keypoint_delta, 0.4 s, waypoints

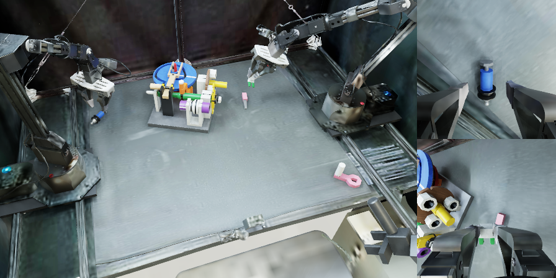R 152 756 986, -57 81 11, 79 51 33, 17. L -386 811 884, 0 100 1, 90 0 -44, 44. Camera 864, 0 74 67, 100 0 0

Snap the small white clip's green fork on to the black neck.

R496511450471463509434444513 L500500500504500498496499502
